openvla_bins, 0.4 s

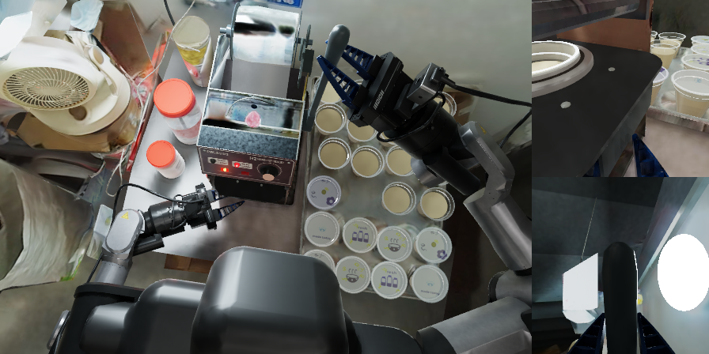R 92 -180 553, -80 -50 -32, 46 -86 20, 26. L -73 57 1009, 93 -28 23, 33 92 -22, 23. Camera 1128, 0 -23 -97

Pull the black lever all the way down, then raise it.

134 91 141 92 123 129 48 128 128 128 128 128 128 56
